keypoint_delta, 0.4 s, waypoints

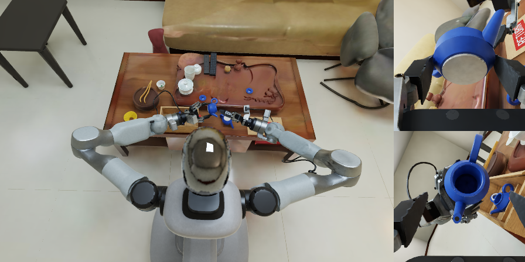R 132 976 633, -92 -1 40, 17 89 42, 85. L 84 979 651, 94 0 34, 21 80 -57, 62. Camera 1176, 1 88 47, 100 -1 0

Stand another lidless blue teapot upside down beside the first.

R544491478500496499502504502 L503473506488524504512535486
